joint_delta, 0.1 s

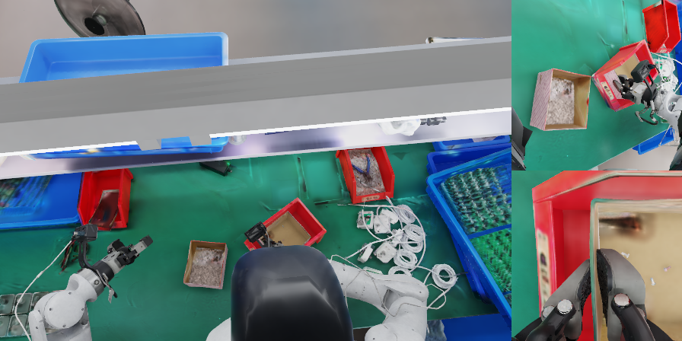R joints -51 -56 19 -112 -54 38 60, 364 -23 62, 48 28 -83, 53 -84 2, 3. L joints 112 -50 -141 -131 -13 14 -69, 344 333 363, 70 -53 -48, -9 -73 67, 120. Camera 69 24 1305, 43 -3 -90, -10 -100 -1

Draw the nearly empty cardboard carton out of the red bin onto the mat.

R508500502488498506517497
